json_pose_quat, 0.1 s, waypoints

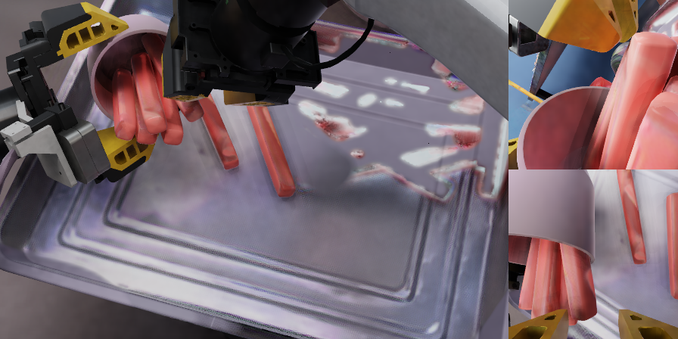R 323 72 390, 12 43 -89, 16 -90 -41, 30. L 354 144 362, 43 -90 -1, -48 -22 -85, 84. Camera -2 0 845, 48 7 -87, 3 -100 -6
{"right": {"position": [0.323, 0.072, 0.390], "rotation": [0.217, -0.971, -0.063, -0.075], "gripper": 0.030}, "left": {"position": [0.354, 0.144, 0.362], "rotation": [0.036, 0.342, -0.623, 0.702], "gripper": 0.084}}

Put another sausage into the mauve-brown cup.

{"right": {"position": [0.307, 0.038, 0.368], "rotation": [0.150, -0.963, -0.095, -0.201]}, "left": {"position": [0.354, 0.144, 0.363], "rotation": [0.038, 0.341, -0.623, 0.703], "gripper": 0.073}}
